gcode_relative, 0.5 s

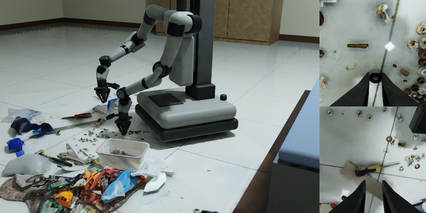R 450 -194 164, -3 14 -99, 64 76 9, 22. L 382 -10 16, 0 -1 -100, -70 -71 1, 16. Base. Camera 884 1846 879, -34 -87 -34, -93 37 0

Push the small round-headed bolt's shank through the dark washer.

T1 G91 G1 X0.0 Y0.0 Z0.0 A0.0 B0.0 C0.0 S22.9
T2 G91 G1 X0.7 Y0.5 Z1.8 A0.1 B-0.2 C0.0 S10.3
